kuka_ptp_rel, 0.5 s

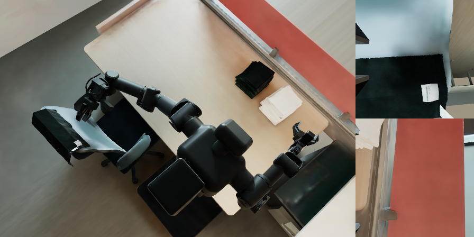R joints -4 -7 0 -116 -7 40 6, 570 -216 223, 95 15 -26, 16 -99 0, 107. L joints -7 49 125 -53 28 -70 58, -375 644 288, -89 -22 -40, -42 3 91, 44. Camera -305 -84 1805, 21 24 -95, 76 -65 0

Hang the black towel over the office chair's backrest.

L: PTP_REL {A1 -4.73, A2 0.32, A3 -3.24, A4 -1.56, A5 -6.17, A6 -0.39, A7 3.96}
L: GRIP(45.2)
